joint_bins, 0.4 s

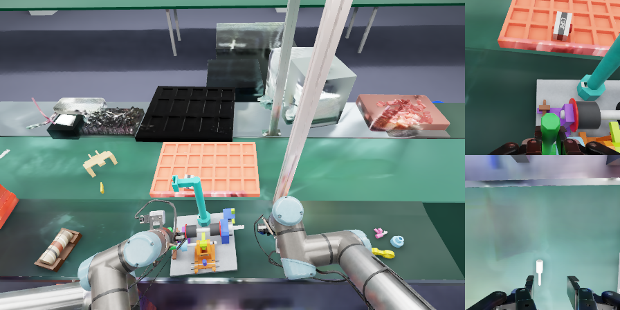R joints 101 -104 138 -139 -95 8, 357 -122 120, 27 -3 -96, -3 100 -4, 43. L joints 26 -144 153 -110 -62 -250, 314 252 136, 50 5 -87, 15 -99 2, 20. Camera -59 10 974, 68 4 -73, 5 -100 0

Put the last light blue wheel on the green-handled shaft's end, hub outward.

113 120 136 124 131 115 123 128 130 128 126 128 128 0
